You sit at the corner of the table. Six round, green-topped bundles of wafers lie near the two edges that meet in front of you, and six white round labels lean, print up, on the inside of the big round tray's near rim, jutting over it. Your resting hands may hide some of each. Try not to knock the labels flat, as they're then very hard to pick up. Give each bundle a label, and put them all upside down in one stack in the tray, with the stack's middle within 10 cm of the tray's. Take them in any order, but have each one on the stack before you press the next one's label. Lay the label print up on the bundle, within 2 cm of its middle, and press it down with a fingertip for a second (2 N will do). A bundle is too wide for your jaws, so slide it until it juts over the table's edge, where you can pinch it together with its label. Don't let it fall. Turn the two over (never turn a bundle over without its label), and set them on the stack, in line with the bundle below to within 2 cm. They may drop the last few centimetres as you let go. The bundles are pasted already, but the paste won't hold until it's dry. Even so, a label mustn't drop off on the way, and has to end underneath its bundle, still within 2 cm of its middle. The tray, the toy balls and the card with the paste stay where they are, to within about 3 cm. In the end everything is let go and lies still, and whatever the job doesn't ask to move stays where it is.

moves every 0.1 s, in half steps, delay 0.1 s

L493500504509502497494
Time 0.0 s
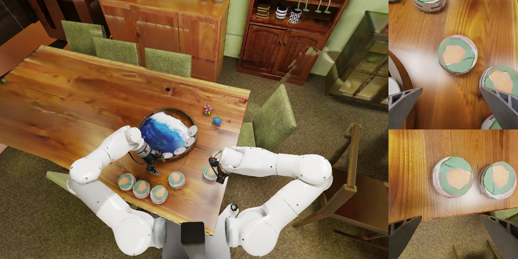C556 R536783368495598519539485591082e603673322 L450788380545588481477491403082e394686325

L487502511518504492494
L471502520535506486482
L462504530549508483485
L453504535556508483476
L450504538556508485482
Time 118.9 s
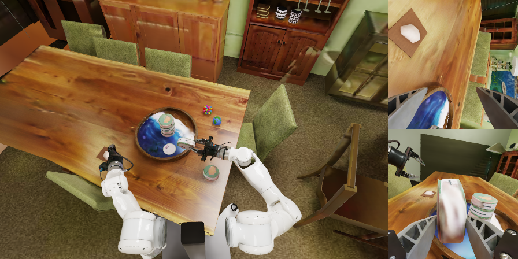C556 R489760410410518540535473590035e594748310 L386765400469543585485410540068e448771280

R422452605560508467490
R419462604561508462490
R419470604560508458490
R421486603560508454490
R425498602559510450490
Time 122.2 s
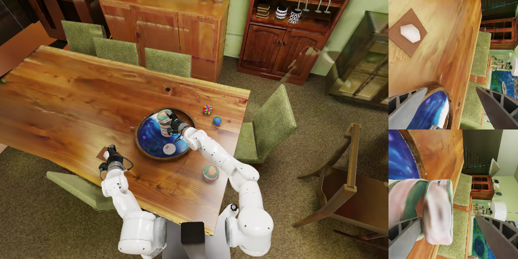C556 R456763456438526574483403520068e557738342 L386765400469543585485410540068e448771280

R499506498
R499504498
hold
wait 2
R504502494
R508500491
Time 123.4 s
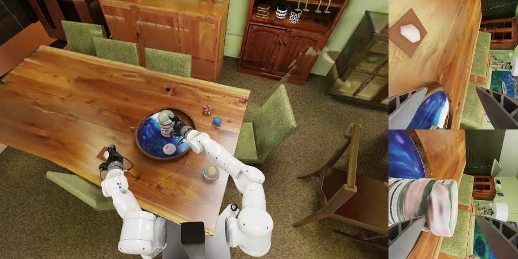C556 R461763450438528574480404520068e564737341 L386765400469543585485410540068e448771280

R514510459496492453500
R504506461498484437500
R499520460496478427500e470444536
R495524460494472426507e446450533
R495526460490468427507
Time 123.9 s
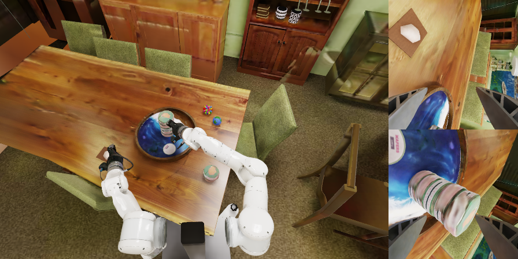C556 R462769438454564562428433516071e561727347 L386765400469543585485410540068e448771280

R498530463489464430507
R495540460486460433500e404460516
R493562454486458439500e401486502
R488576451486456446500
R493594456490458457500
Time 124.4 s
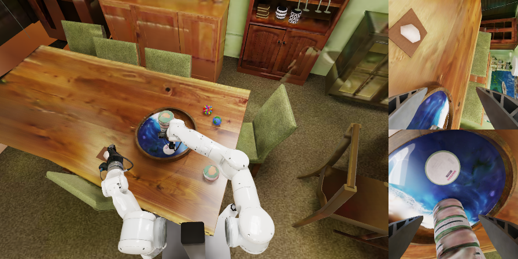C556 R459783425480590539402485484078e541719350 L386765400469543585485410540068e448771280

R496602463493464468500
R504588475497478480500e466542480
R501562483499486490500e478544480
R499530490
R499508496
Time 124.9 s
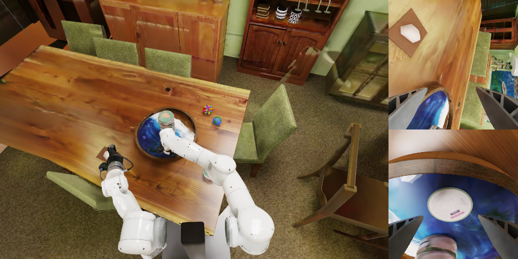C556 R458801419488593534406501465078e530723347 L386765400469543585485410540068e448771280

hold
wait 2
R503504501
R503508501
R506520500
R508528499e496530489
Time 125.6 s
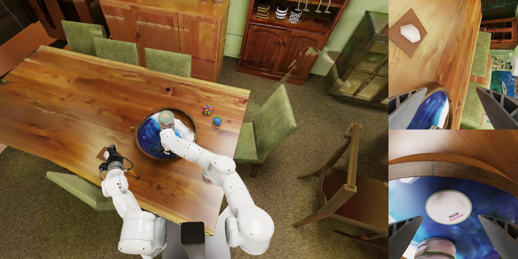C556 R458802419487593534406500465078e530724346 L386765400469543585485410540068e448771280

R508532499e495532485
R501530496
R499522498
R502516499
R502512499
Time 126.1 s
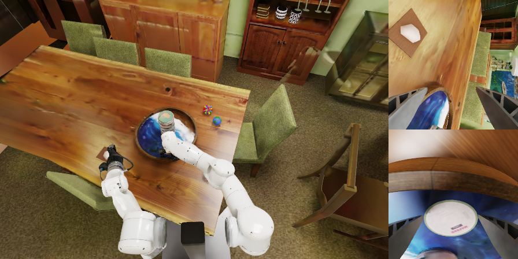C556 R459808419488593534406500465078e529728344 L386765400469543585485410540068e448771280

R502508499
R502508499
R500508500e496512493
R502506499e496512493
R501506496
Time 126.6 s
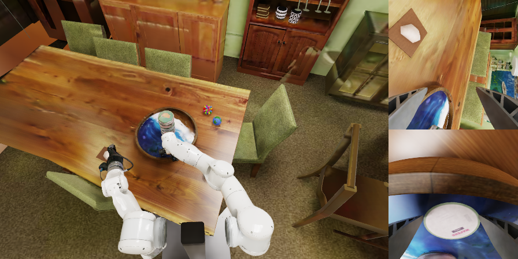C556 R459809420488593534406500465078e528729344 L386765400469543585485410540068e448771280

R501506496
R501506497
R501506497
R503506497
R503506497
R503506497500502500487
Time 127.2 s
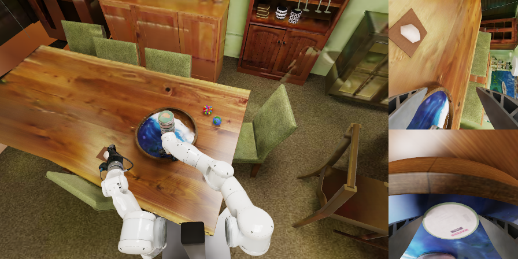C556 R458809420487593534406500465078e528729344 L386765400469543585485410540068e448771280

R503506497500502500487
R505504496497500499492
R506504498
R504504499
R504504499
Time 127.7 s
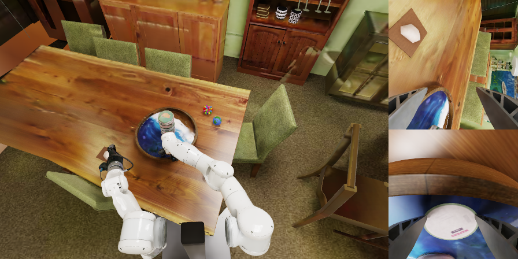C556 R458809419487593534406500465067e528729343 L386765400469543585485410540068e448771280

R504504501500502500495
R504504501500502500505
R504504499
R504504499
R504504501
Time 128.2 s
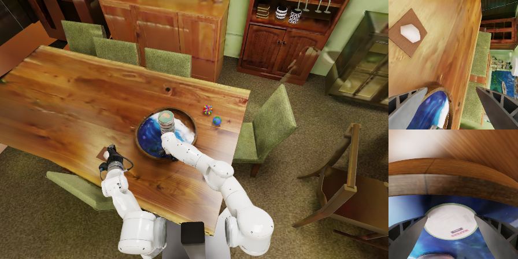C556 R458809419487593534406500465065e528729343 L386765400469543585485410540068e448771280

R504504501
R506504500
R506504500
R504504501
R504504501
R504504501
R504504501
R504504501
R504504501
R504504501
R504504501
R504504501
R504504501
R504504501
R504504501
R504504501
R504502501
R504496501
R504492501
R504488501
